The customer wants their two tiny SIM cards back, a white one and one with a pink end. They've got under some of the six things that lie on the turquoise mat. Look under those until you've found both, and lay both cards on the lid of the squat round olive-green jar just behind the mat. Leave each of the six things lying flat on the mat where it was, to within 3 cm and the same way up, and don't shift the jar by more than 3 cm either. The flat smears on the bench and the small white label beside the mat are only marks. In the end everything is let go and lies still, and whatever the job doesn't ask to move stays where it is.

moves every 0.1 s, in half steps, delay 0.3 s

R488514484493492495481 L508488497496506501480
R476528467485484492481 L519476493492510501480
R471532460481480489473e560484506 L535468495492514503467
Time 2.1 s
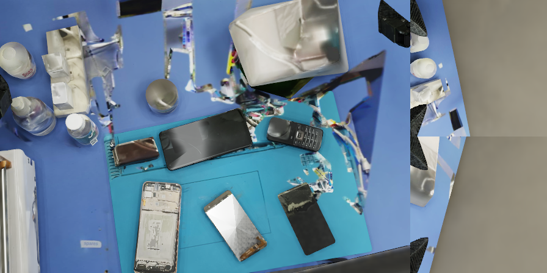C578 R577688355465556575590497543095e588651223 L413694325508559580599500490095e448653199

R473534458482480487481e563480511 L549472497490518503475e444486494
R475534458482480483490 L557476498490518503485e439484500
R471534458482480485500 L553478495489518507494
R469532461484478486500 L559480496489520505500
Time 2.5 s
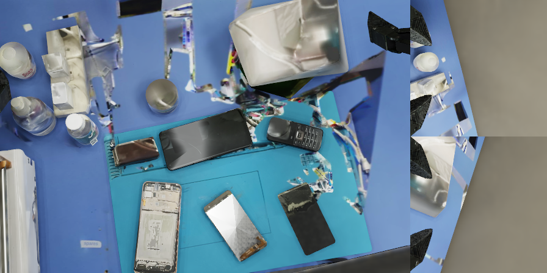C578 R572693348461565565585498552072e594649224 L418690323514564576599500483069e443652200

R473530462484478486500 L557478498489520505500
R473532462484480486500 L553488495487520504500
R473534462484480484500 L553498493487522506500
R471534460484480484500 L548514486485526508500
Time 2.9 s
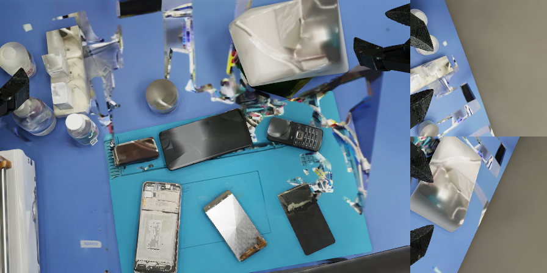C578 R567700340460577550577498564066e602646227 L429687322521570568596500471059e433649201

R473534462484480484500 L549526484483530510500
R473534462486480484500 L543534482480528511500
R473532462486480482500 L545536482482528512500
R473532462486480482500 L543534482484530512500
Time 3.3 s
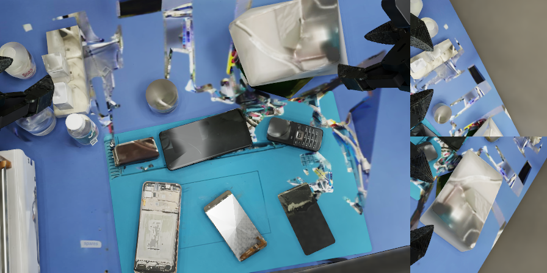C578 R561707331463586536567498574066e606644233 L439688319528578556589500455059e425646206

R473532464488480482500 L543536482484530514500
R475534464489480480500 L541534483484530516500
R473534462489480480500 L545534482484530516500
R474534466490482483500 L541534483486528516500
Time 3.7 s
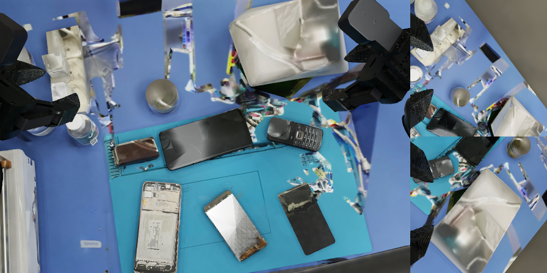C578 R555714323470593522557499582066e608642240 L448695315531586540579500438059e418641213

R476536467490482483500 L543534484486528516500
R476540467490482483500 L541534483488530516500
R472540468492482483500 L539534483489530519500
R474540470492484483500 L529540482490526517500
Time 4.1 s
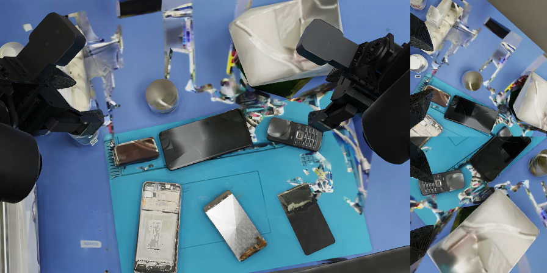C578 R551722315480597511545499589066e606642247 L457702311528593524565500424059e415637223

R472540468492484483500 L526544483492524515500
R473538476494486485500e453512516 L514550486494522515500
R472538482496486487500e450514511 L508554483492520513500
R477532493497490492500 L502556482492518511500e519510509
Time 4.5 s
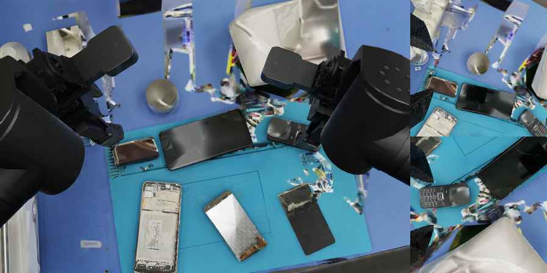C578 R546730308492600503535500594066e600642254 L463710307521597512549500413059e416635232

R483522504499494496500 L502556484494518511500e521512507
R493510509 L505560478494518513500
R496504503 L504554482496516512500
L503534490497512508500
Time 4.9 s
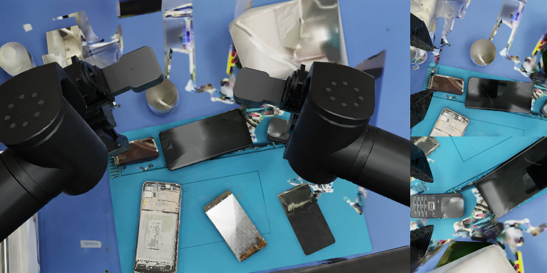C578 R542737305499600500527500596066e592644256 L464720305513599505536500407059e418636236

L501528492497510508500
L501526494499508506500
Re491508489 L503526492499508506500
Re490508487 L501522494499506506500
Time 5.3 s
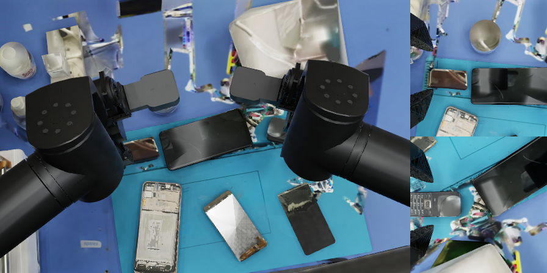C578 R541738306500600500527500596066e591644257 L465729301506600502527500404059e422637237

R499502494 L503516496499506504500
L500512498500506502500
R504498503 L500514498500504502500
L503514496499504504500
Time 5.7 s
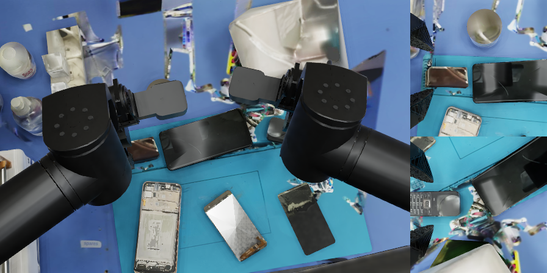C578 R541738306499600500527500596066e590645255 L465734300502600501522500403059e424638238

L503516496499506504500
L502510498
Re491506491
Re491506491
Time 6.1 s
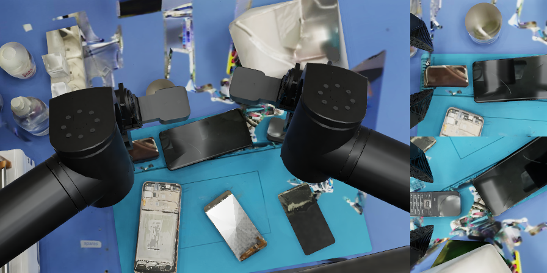C578 R541738306500600500527500596066e590645255 L465737299501600500519500402059e425638239

R497504496
hold
hold
hold
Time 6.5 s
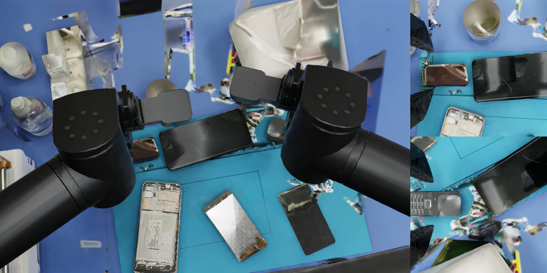C578 R541738306500600500527500596066e589646254 L465737299500600500518500402059e425639239

hold
L506502497
L511504495500498500500
L511504493
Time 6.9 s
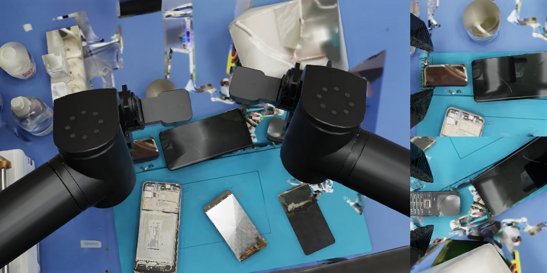C578 R541738306500600501527500596066e589646254 L465737299500600500518500402059e425639239

L509506493498496500500
L511506493
L511506493
L507508495500498500500
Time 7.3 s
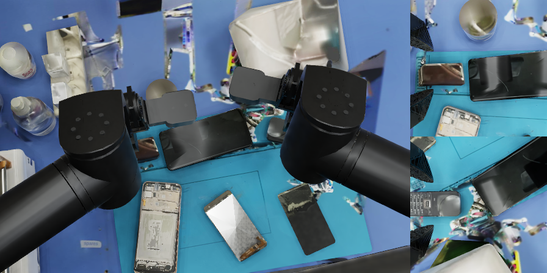C578 R541738306500600500527500596066e589646254 L467738299500600500519500402059e426639239

L505512495
L505516495
L503516496
L501512496
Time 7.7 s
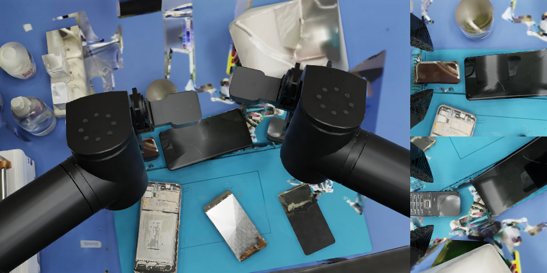C578 R541738306500600500527500596066e589646254 L469739298500600500520500402059e428640239

L500512498
L500514498
L501512496
L501510496
